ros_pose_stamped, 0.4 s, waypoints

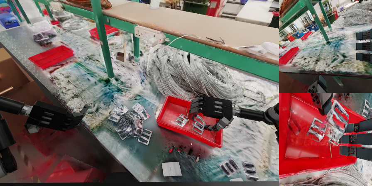R 444 -346 102, 9 -4 -99, -83 -56 -5, 48, tips -110 -58 136, -122 -127 130, -89 -136 133, -64 -153 127. L 464 420 197, 89 31 -35, 31 -95 -5, 114, tips -111 41 144, -161 174 130, -136 197 129, -109 215 122. Base. Camera 41 -2 768, 70 1 -72, 0 -100 -1
right_pose: {position: {x: 0.4442, y: -0.3459, z: 0.1024}, orientation: {x: -0.882, y: 0.469, z: -0.051, w: 0.002}}
right_gripper: {position: 0.0478}
right_thumb: {thumb_x: -0.1100, thumb_y: -0.0585, thumb_z: 0.1356}
right_index: {index_x: -0.1219, index_y: -0.1268, index_z: 0.1300}
right_middle: {middle_x: -0.0887, middle_y: -0.1358, middle_z: 0.1325}
right_ring: {ring_x: -0.0637, ring_y: -0.1528, ring_z: 0.1268}
left_pose: {position: {x: 0.4636, y: 0.4200, z: 0.1974}, orientation: {x: -0.812, y: -0.114, z: -0.561, w: 0.110}}
left_gripper: {position: 0.1140}
left_thumb: {thumb_x: -0.1115, thumb_y: 0.0415, thumb_z: 0.1440}
left_index: {index_x: -0.1609, index_y: 0.1743, index_z: 0.1298}
left_middle: {middle_x: -0.1362, middle_y: 0.1971, middle_z: 0.1292}
left_ring: {ring_x: -0.1087, ring_y: 0.2147, ring_z: 0.1217}
base: {forward: 0.0000, left: 0.0000, turn_left: 0.000}

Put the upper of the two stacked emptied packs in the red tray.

right_pose: {position: {x: 0.4695, y: -0.3855, z: 0.0578}, orientation: {x: -0.870, y: 0.490, z: -0.056, w: 0.001}}
right_gripper: {position: 0.0471}
right_thumb: {thumb_x: -0.1103, thumb_y: -0.0576, thumb_z: 0.1360}
right_index: {index_x: -0.1217, index_y: -0.1267, index_z: 0.1308}
right_middle: {middle_x: -0.0888, middle_y: -0.1358, middle_z: 0.1324}
right_ring: {ring_x: -0.0638, ring_y: -0.1529, ring_z: 0.1268}
left_pose: {position: {x: 0.4638, y: 0.4198, z: 0.1975}, orientation: {x: -0.813, y: -0.114, z: -0.561, w: 0.110}}
left_index: {index_x: -0.1605, index_y: 0.1739, index_z: 0.1300}
